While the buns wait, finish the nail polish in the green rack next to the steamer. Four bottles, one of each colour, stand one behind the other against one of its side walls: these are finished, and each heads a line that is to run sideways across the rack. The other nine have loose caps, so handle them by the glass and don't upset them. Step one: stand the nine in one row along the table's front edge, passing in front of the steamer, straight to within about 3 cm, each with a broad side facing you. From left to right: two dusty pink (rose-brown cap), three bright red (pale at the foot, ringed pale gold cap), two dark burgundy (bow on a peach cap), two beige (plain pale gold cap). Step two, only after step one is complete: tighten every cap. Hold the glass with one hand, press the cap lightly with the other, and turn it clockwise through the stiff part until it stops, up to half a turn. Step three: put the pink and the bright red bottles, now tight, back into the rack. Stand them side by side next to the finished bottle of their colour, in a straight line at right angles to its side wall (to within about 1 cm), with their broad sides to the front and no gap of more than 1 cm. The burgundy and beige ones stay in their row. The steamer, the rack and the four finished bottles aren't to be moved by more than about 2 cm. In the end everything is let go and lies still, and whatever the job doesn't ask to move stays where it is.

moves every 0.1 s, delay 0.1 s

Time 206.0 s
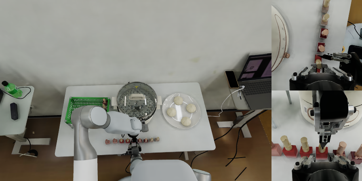C560 R501832331492571570599501511031e595770258 L501819332502600500518500402015e452669317

R501500500500500500514 L501501500500500499522
R501500500500500500512 L501501500500500499522
R501502499500500500509 L500501500500500500518
R504508496 L500500501500500500505
R504508496
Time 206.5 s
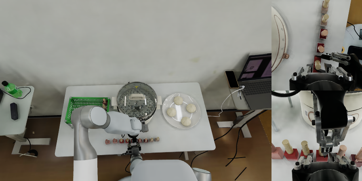C560 R500830332491570571599502511042e595769260 L502819332503600500518499402035e452669317

R503506496
R501503497
R501496489 L500488500
R501489481 L500477500
R489489481500496500500 L493475501500497500500
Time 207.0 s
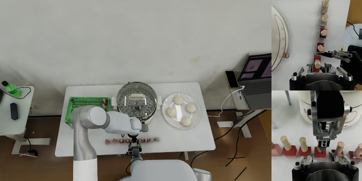C560 R501831329492570571599500510042e596769259 L501817332502600500518499402035e450668316

R478492488500493500500e493505492 L485480500500495500500
R472494494500491501500e489506495 L476489500500493500500
R469495496500491502500 L472496500500492500500
R470495499500491501500 L470499499500492500500
R469495500500491500500 L471499499500493500500
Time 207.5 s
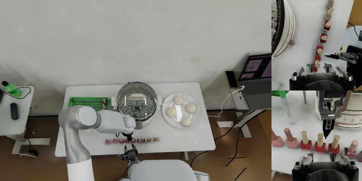C560 R491828324483571569597501524042e593771257 L491811332503600500529499404035e442661313

R469494501501491500500 L472499499500493500500e488490493
R469494500501491501500 L472499499500492500500e490489493
R469494500501492501500 L470499500501492501500
R470495500501494501500 L470499500501492501500
R469495500501497500500 L471499499500493500500
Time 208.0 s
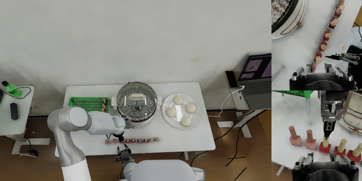C560 R477827323473571565593501538042e587771262 L476811331502600500541499409035e434658310

R468494500 L471499500500493500500
R466493499 L471499499500492500500e493490493
R466493499 L472499499500492500500e496489493
R468495500 L470498500500493500500
R468496502 L471499500500492500500
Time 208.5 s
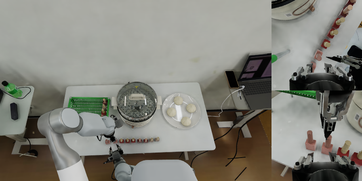C560 R463826322473571565592500539042e575774264 L462811331502600500553499415035e428655306

R479496502e483498510 L482499500500495500500
R486501508e489496513 L489505500500497500500e506498501
R491506514 L492509501500497500500e508502504
R492508515 L488511500500497501500
R493506512 L494512500
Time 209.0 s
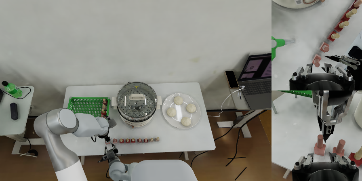C560 R456828324472571565592500539042e567773267 L453813330502600500560499420035e426655305

R494504510 L498511500
R496502509 L501509501
R496502508 L501507501
R496501508e497496510 L501507501
R496501508e497496511 L501508501
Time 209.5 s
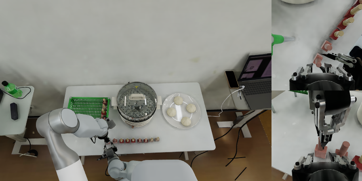C560 R454832327472571565592500539042e565772269 L452818330502600500561499421035e425659307

R496501509 L502508501
R497500506 L502504501
R498498503 L502501502
R498497501 L501500502
R498498501 L502500502
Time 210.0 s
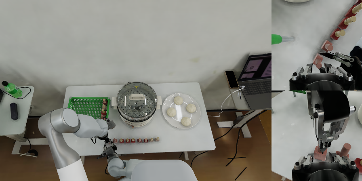C560 R453833329472570565592500539042e564771271 L452820330502600500561499421035e426661308

R498498501 L502500501
R498498501
R499498501
hold
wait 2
R500500500500500501475 L500500500500500500465
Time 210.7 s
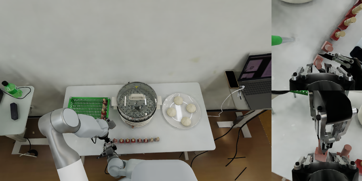C560 R453832330472570566592500539042e564771272 L452820330502600500561499420035e426661308

R500500500500500501475 L500500500500500500465
R501501500500500500483 L500500500500500500476
R501501500500500500483 L500500500500500500485
R501501500500500500483 L499500500500500500485
L499500500500500500486
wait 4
L499500499500494500490
L500501499500489500490
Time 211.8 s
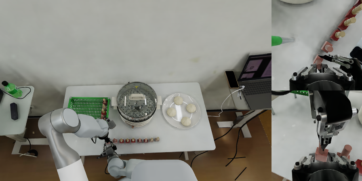C560 R453832330471570566592501539036e564771272 L453820330502600500562499421015e426661308

L500503499500488500490
L500504499500489500490
L499504499500494500490
L499501499
L499498499e504502503
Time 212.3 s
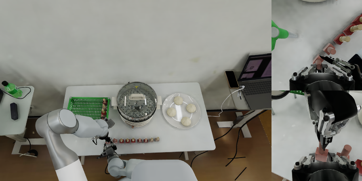C560 R453832330471570566592501539035e564771272 L452820330503600501573499432015e423662307

L499496499e505502503
L500500500
L500500500
hold
hold
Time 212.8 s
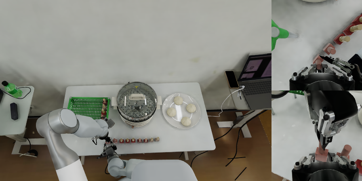C560 R453832330471570566592501539035e564771272 L452820330502600501573499432015e424661308

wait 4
L500500500500508500490
L500501500500516500490
L500503500500519500490
L500500500500500500490
L500500500500500500490
L500500500500505500490
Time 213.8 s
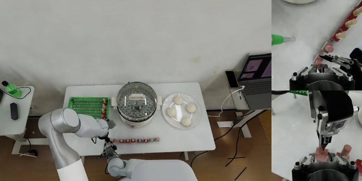C560 R453832330471570566592501539035e564771272 L453820330502600501562499422015e426661308

hold
hold
hold
L500502500500493500490
L500504500500486500490
L500506500500485500490
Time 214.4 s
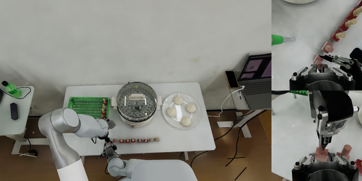C560 R453832330471570566592501539035e564771272 L453820330502600501565499424015e426661308

L500506500500486500490
L500506500500492500490
L500506500
L500506500
L500506499
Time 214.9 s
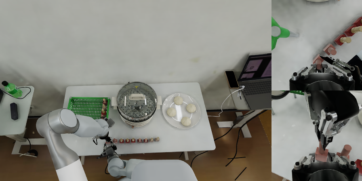C560 R453832330471570566592501539035e564771272 L453820330502600501576499435015e424662308

L500506499
L500506499
L500506499
L500506499
L500504499500502500490
L500502499500505500490
L499502499500504500490
L499502499
L499503499
L500503499
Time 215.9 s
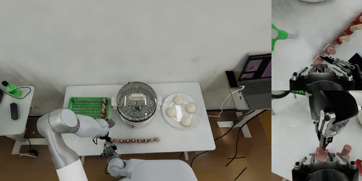C560 R453832330471570566592501539035e564771272 L453820331502600500572499431015e425662308

L500502499
L499502499
L499503499
L500503499
L500502499500508500490
L499502499500516500490
L499502499500518499490
L499501499500518500490
L499501499500518500490
L500501499500519500490
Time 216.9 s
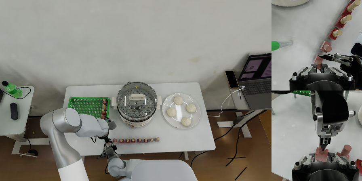C560 R453832330471570566592501539035e564771272 L453821331502600500550499413015e428661309

L500501499500518500490e498502500
L500501499500518500490e495503499
L500501499500526500490
L500501499500535500490
L500501499500537500490e507499502
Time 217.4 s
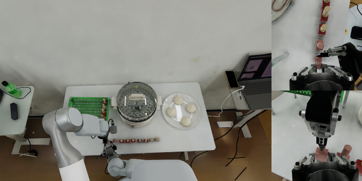C560 R453832330471570566592501539035e564771272 L454820331502600499509499400015e430660309

L500501499500537500490e500501501
L501501500500536500490
L500501500500536500490
L500501499500537500490e501501501
L500500500500500500490
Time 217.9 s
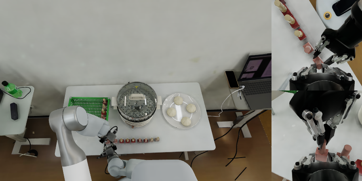C560 R453832330471570566592501539035e564771272 L455821330501600498442499418015e436659311

L500500500500500500490
L500500500500510500490
L500500500500505500490
hold
Le508498501
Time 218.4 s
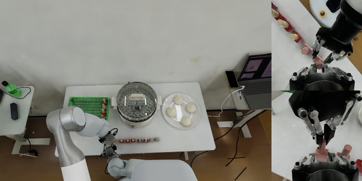C560 R453832330471570565592501539035e564771272 L454821330501600498437499423015e433659310

R500500501500500500514 L501500500500500500520
R500500501500500500510 L500500500500500500520e496501499
R500499501500500500507 L501500500500500500516e493502499
R499497501 L503501500500500499505
R498497501 L502501500
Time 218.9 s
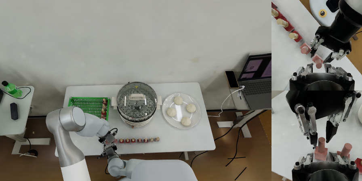C560 R453833329472570565592501539044e564771271 L454820330501600498437499423033e433659310

R499497501
R499497501
R502489493 L500491500500497500500
R507481485 L500483500500494500500
R510478479499496500500 L501484502501488500500
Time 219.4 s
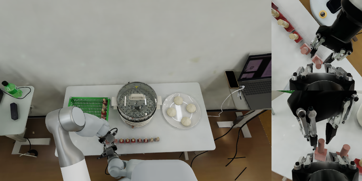C560 R454830328472570566592500539044e566771271 L454819330501600498439499421033e432659309

R514480478498492499500 L501490502501484500500e476500491
R524483485498490499500 L501493500500483500500e474504492
R528486493498490499500 L503494500500483499500
R524492500499494498500e531484520 L503497499500490499500
R520493502500495499500e525482523 L501497500500492499500
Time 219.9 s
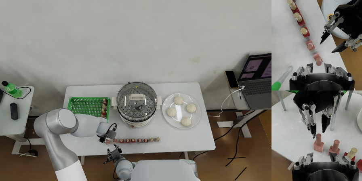C560 R462821320464573558586502552044e579769273 L454815330501600499462499407033e424657306

R516492500500494499500 L501496501500491500500
R517493500500495499500 L501496501500492500500
R513495500500496499500 L501496501500494500500
R511496499500497499500e514483518 L500497501500495500500
R507498500e508484520 L501496501501489500500
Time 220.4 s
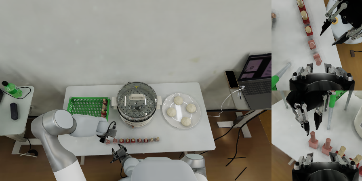C560 R469819319460574554581501558044e589763279 L454813330501600498475499403033e422658304

R503497503 L501494501501484500500
R501499502 L501493500500483499500
L501493501500482499500
Re500492511 L501493501501482500500
Re500491513 L502493500501482500500
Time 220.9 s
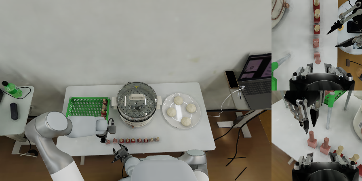C560 R470818319460574554581501559044e591759284 L453811330502600499505499400033e417658302

R500498502 L502495500500490499500
L501498501e505495500
L501498502e508494502
L498498502
L499499502
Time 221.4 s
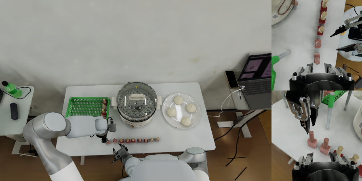C560 R470818319460574554581500559044e590758286 L453810330502600499517499401033e416657301

hold
hold
hold
hold
L502512501500500500512
L503525502500501500512
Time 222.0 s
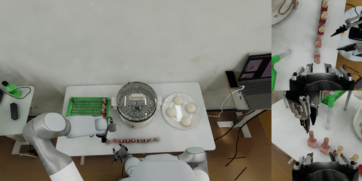C560 R470818319460574554581501559044e590757287 L453810331502600500517499401035e416658302

L502531498500501500509
L500527498e515517514
L500522497e516512513
L498513498
L498511497
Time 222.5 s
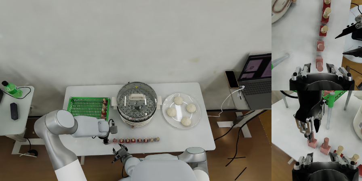C560 R470818319460574554581501559044e590757287 L454822331503600501515500401045e421665307

L499512498
L499512497
L500510498e508506506
L500509499e509505505
L498509498
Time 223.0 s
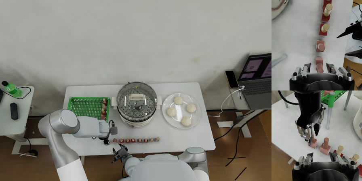C560 R470818319460574554581501559044e590757287 L454826331503600501516500401045e423668309

L498509498
L499508498
L500505498
L500502498
L500501498
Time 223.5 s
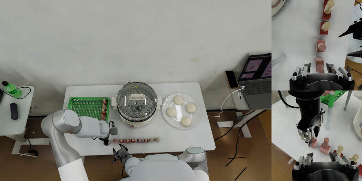C560 R470818319460574554581501559044e590757287 L454829331502600500516500401045e424670310

L500501498
L500501498
L500501498
L500501498
hold
L500500499499500500471
L500500499499500500471
L500500500500500500479
L500500500500500500494
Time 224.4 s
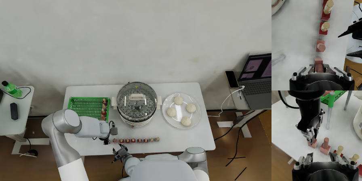C560 R470818319460574554581501559044e591757287 L454829331502600500516499401022e424670310

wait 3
R509490501500497500500 L500487500500500500506
R519481503500494501500 L500473500
R535475510501492501500 L498458506
R546475514502492500500e555453509 L496452510500501501500
R549482517502493499500e553450506 L494455515501502501500
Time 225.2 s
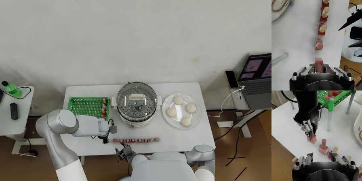C560 R476810319452573549574503567044e602749288 L454818331503600499515498401021e423662307

R546489518502494499500 L493461517502503500500
R542494516502495499500 L494468514
R542496514502495499500 L494468514501502500500
R543497514502495499500e536460487 L494466515500503500500
R541498514501496499500e531461487 L494468517
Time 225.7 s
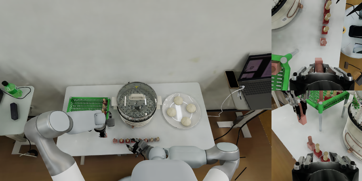C560 R493805324445571543564503577044e623730286 L451800336503600498511498401021e422648299

R542497514502495499500 L493468518502502501500
R543497512502494499500 L493466517502503501500
R543500512501496499500 L494467517501503500500
R543500512501501499500 L492470520
R545501509501506499500 L489470522501502501500
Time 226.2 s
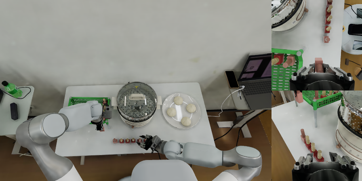C560 R510803328440570539556502583044e636715278 L448785343503600498507498400021e423639293

R541502505501506499500 L489472522502503501500
R540503501500507499500 L486478526502503500500e496498496
R541504500500508500500 L481484529
R539504499500508500500 L482488530501501500500
R540506497500508499500 L482497529501502501500
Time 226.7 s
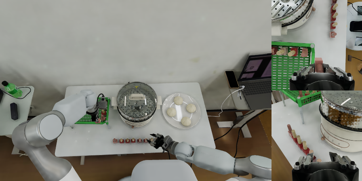C560 R528803331444569546564501577044e644707265 L441774354502600499503499400021e422638291

R541505497500508500500 L480505529501502501500
R539506496499507500500 L481507526500502500500
R541506496499507499500 L488519517
R542506497500508499500 L495530509
R541507497500508499500 L500533502
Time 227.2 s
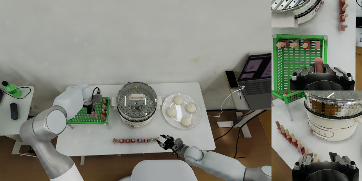C560 R545803331449568553573501569044e648701253 L434779365502600499500499400021e422645297

R541507496500508499500 L502533501
R541506496500508500500 L503533502e496523512
R538507495499507499500 L503531499e496522511
R527506496499505499500 L503519500
R521504497500504500500 L503510501
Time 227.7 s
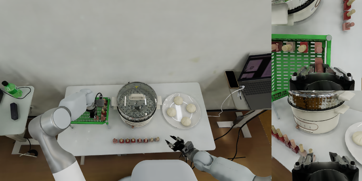C560 R561805330455567559580501559044e650695244 L435795365502600499500499400021e422655303

R520504497500504500500 L505505503
R521505497499504499500 L506505502
R517504497499503499500 L505504501
R515503498 L503504501
R513503497500502500500 L503503501
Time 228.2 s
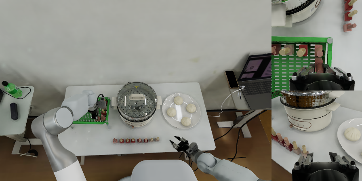C560 R568806330458567562583501555044e650692240 L437798365502600499499499400021e423657305

R512503498 L503503501
R512504497499502499500 L503502501
R512503498 L503502501
R510503498499502499500 L503502501
R507502498 L502501501
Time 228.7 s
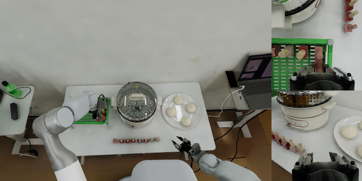C560 R573806330460567563585501553044e651691239 L438800366502600499499499400021e423658305

R504502498
R503502498
R503502498
R502502498
R502501499
hold
